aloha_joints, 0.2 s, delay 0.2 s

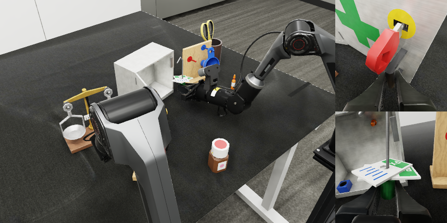R joints 35 124 -53 29 -62 -1, 481 -133 81, 97 12 -19, 8 -98 -20, 20. L joints -6 112 -52 84 -44 -40, 368 99 77, 31 -76 -57, -93 -37 0, 11. Camera -143 470 685, 59 -50 -64, -65 -76 -1
[-0.107, 1.960, -0.902, 1.474, -0.767, -0.703, 0.10, 0.617, 2.166, -0.925, 0.499, -1.075, -0.021, 0.18]

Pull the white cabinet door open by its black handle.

[-0.111, 1.964, -0.908, 1.470, -0.760, -0.701, 0.05, 0.627, 2.237, -1.007, 0.481, -1.067, 0.005, 0.06]
